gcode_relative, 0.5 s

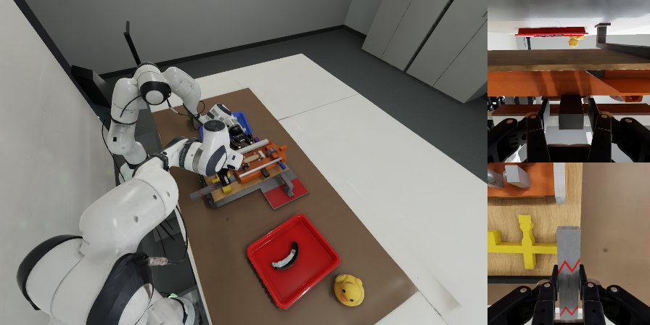R 368 -52 180, 0 1 -100, 3 -100 -1, 25. L 575 121 131, 3 -100 1, 100 3 2, 50. Camera 245 -528 951, 26 55 -79, 90 -43 0

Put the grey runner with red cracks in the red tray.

T1 G91 G1 X26.0 Y-54.9 Z-11.8 A0.2 B0.1 C2.1 S0.2
T2 G91 G1 X0.0 Y0.1 Z-0.4 A0.0 B0.0 C0.0 S50.5
